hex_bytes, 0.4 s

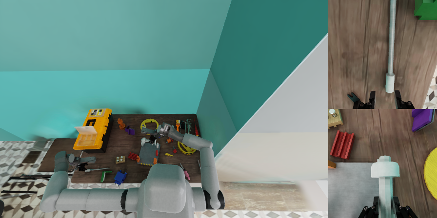R -142 1064 504, -50 86 6, 13 0 99, 24. L -680 1121 292, 3 100 2, 14 2 -99, 32. Camera 1192, -1 77 64, 100 1 0

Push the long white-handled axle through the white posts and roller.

800800800800800800FFF7688348517F47928438E8
